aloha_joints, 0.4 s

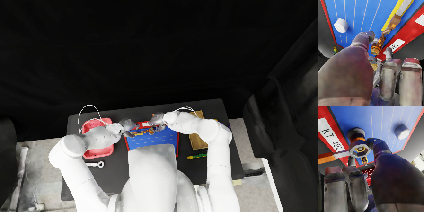R joints 99 -13 -48 66 -79 -16 13, 469 -5 90, -11 14 -98, -79 -61 0, 41, tips -52 -70 198, -49 -121 198, -26 -77 96, -8 -80 90, 10 -87 79. L joints 113 -31 -64 87 -74 -23 4, 449 133 100, -8 -18 -98, 92 -39 0, 39, tips -49 72 195, -48 118 195, -25 79 99, -6 81 93, 14 87 83. Camera 62 -8 1295, 43 -3 -90, -9 -100 -1
[1.971, -0.543, -1.116, 1.521, -1.285, -0.399, 0.076, 0.40, -0.049, 0.072, 0.195, -0.048, 0.118, 0.195, -0.025, 0.079, 0.099, -0.006, 0.081, 0.093, 0.014, 0.087, 0.083, 1.723, -0.230, -0.832, 1.159, -1.372, -0.274, 0.232, 0.43, -0.052, -0.070, 0.198, -0.049, -0.121, 0.198, -0.026, -0.077, 0.096, -0.008, -0.080, 0.090, 0.010, -0.087, 0.079]

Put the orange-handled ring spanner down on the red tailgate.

[1.886, -0.319, -1.013, 1.350, -1.252, -0.310, 0.124, 0.46, -0.050, 0.071, 0.195, -0.048, 0.119, 0.196, -0.025, 0.079, 0.099, -0.006, 0.081, 0.093, 0.014, 0.087, 0.083, 1.729, -0.432, -0.890, 1.219, -1.385, -0.359, 0.227, 0.00, -0.052, -0.070, 0.198, -0.049, -0.121, 0.198, -0.026, -0.077, 0.096, -0.008, -0.080, 0.090, 0.010, -0.087, 0.079]
